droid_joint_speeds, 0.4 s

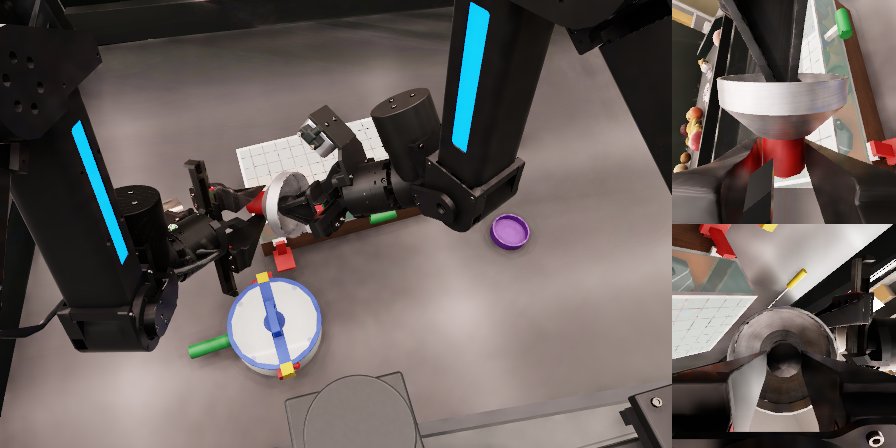R joints 23 147 50 58 -37 7, 349 13 188, 32 79 -53, -66 59 47, 26. L joints -15 157 45 83 33 -98, 372 55 172, 57 -71 -41, -58 1 -82, 30. Camera 32 38 713, 47 -11 -88, -24 -97 0

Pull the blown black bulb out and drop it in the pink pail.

[-0.11, -0.11, -0.22, 0.05, -0.08, -0.09, 1.00, 0.01, -0.01, 0.01, -0.02, -0.01, 0.01, 1.00]
